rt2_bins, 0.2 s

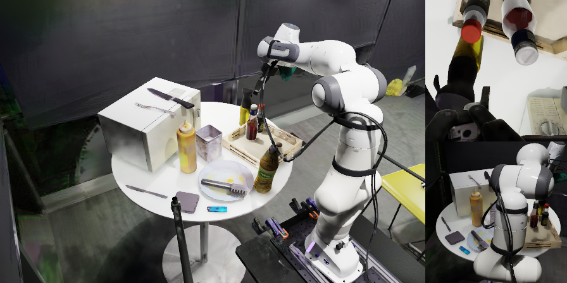R 655 -126 288, 27 16 -95, -54 84 -1, 69. Camera -372 732 1031, 67 -39 -63, -50 -86 0

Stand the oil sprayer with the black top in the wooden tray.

0 148 117 126 135 117 126 0
